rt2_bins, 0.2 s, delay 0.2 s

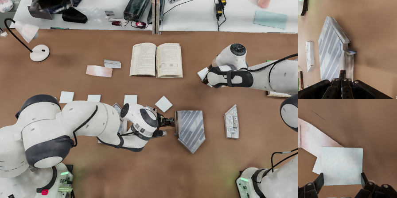R 591 -316 68, 14 13 -98, -88 48 -6, 77. L 282 -103 70, 2 -67 -74, -2 74 -67, 0. Camera 1 4 1129, 38 2 -93, 3 -100 -1

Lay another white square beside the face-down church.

0 110 134 128 123 133 135 148 128 128 128 128 128 128 255
